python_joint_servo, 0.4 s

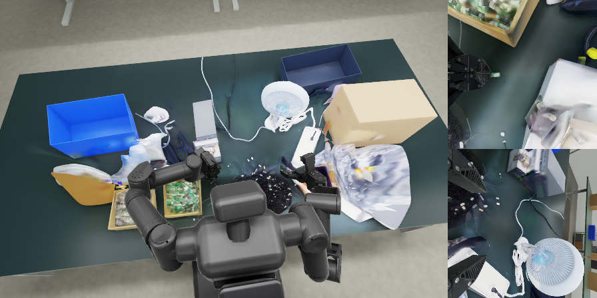R joints 26 -12 -30 -156 -3 72 43, 369 -315 216, 77 25 -59, 30 -95 -2, 108. L joints 112 147 81 -96 161 -3 70, 377 72 18, -7 -4 -100, 45 -89 0, 2. Camera -107 40 1351, 45 -3 -89, -11 -99 -2
right.servo_j([0.450, -0.213, -0.530, -2.728, -0.058, 1.261, 0.746])
right.gripper.move(0.108)
left.servo_j([1.950, 2.565, 1.407, -1.679, 2.803, -0.057, 1.217])
left.gripper.move(0.002)

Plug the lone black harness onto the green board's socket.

left.servo_j([1.944, 2.557, 1.411, -1.703, 2.807, -0.068, 1.229])
left.gripper.move(0.000)
